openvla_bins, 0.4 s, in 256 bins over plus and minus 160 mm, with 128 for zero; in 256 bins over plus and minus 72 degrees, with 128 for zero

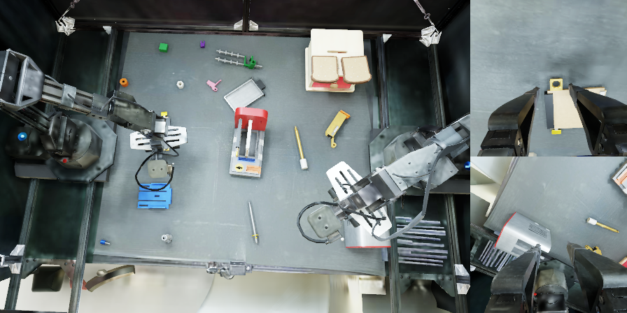R 233 108 775, -7 31 95, -53 -81 23, 31. L -203 -32 1057, 1 26 97, -99 11 -2, 37. Camera 1035, -1 -26 -97

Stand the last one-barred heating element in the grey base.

128 128 128 128 128 128 134 128 128 127 128 128 128 158
